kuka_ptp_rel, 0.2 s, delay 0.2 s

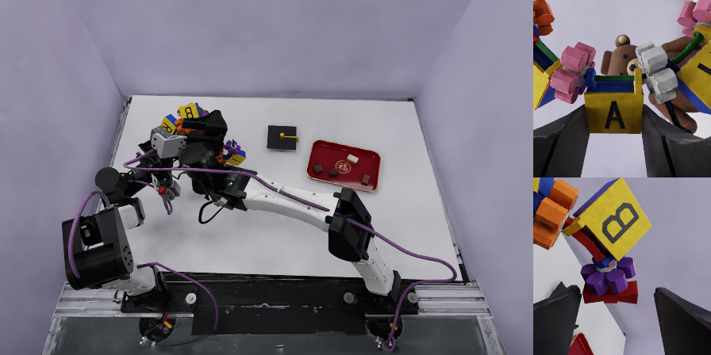R joints 67 122 112 3 54 -61, 359 148 323, 97 22 -7, 15 -38 91, 65. L joints 19 85 26 70 66 67, 370 280 222, 67 -74 7, -11 -19 -97, 43. Camera -172 12 949, 52 0 -86, -1 -100 0

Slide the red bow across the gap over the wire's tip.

R: PTP_REL {A1 0.05, A2 0.08, A3 0.12, A4 0.05, A5 0.34, A6 0.02}
R: GRIP(58.7)
L: GRIP(0.0)
